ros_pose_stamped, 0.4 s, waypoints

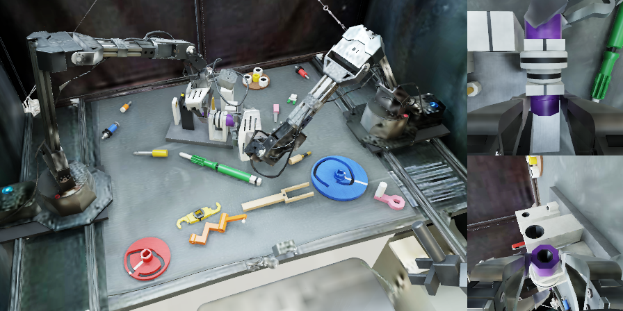R 87 -10 90, 95 9 -28, -30 16 -94, 34. L 124 63 98, -15 -19 -97, -89 45 6, 29. Camera -712 228 864, 64 -19 -74, -29 -96 0
right_pose: {position: {x: 0.0870, y: -0.0098, z: 0.0901}, orientation: {x: -0.540, y: 0.592, z: -0.358, w: 0.480}}
right_gripper: {position: 0.0336}
left_pose: {position: {x: 0.1239, y: 0.0635, z: 0.0977}, orientation: {x: 0.524, y: -0.843, z: 0.039, w: 0.115}}
left_gripper: {position: 0.0293}

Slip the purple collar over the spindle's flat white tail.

right_pose: {position: {x: 0.0870, y: -0.0098, z: 0.0901}, orientation: {x: -0.543, y: 0.590, z: -0.355, w: 0.481}}
right_gripper: {position: 0.0230}
left_pose: {position: {x: 0.1251, y: 0.0618, z: 0.0986}, orientation: {x: 0.530, y: -0.827, z: -0.059, w: 0.177}}
left_gripper: {position: 0.0189}
